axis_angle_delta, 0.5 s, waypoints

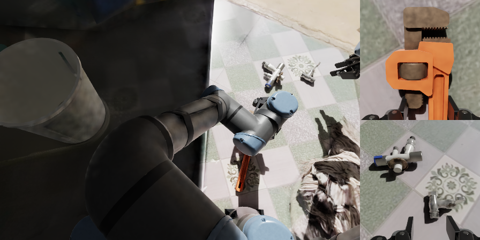R 582 -605 140, 30 40 -87, 79 -61 0, 45. L 339 -273 21, 0 0 -100, -32 -95 0, 52. Camera 96 -10 828, 36 2 -93, 1 -100 -2

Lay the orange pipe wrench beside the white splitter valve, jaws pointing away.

right position: 0.0 0.0 0.0; rotation: -0.26 -0.95 -0.15 0.4; gripper: 4.4
left position: -0.1 0.0 -0.1; rotation: 0.29 0.41 0.87 0.6; gripper: 5.3
